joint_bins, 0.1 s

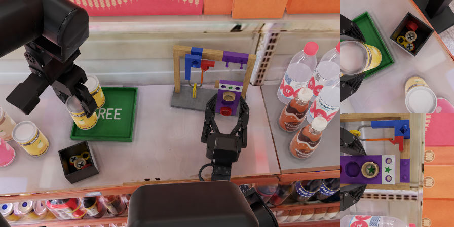R joints 16 -6 31 -137 8 25 -35, 460 -115 102, 99 -15 0, -15 -99 1, 56. L joints 33 158 27 -87 -49 -69 11, 436 265 104, -1 1 -100, 51 86 1, 60. Camera 1 -2 852, 49 4 -87, 2 -100 -4

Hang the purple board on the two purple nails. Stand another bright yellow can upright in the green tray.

126 129 128 126 128 133 128 108 129 129 127 128 129 130 127 112
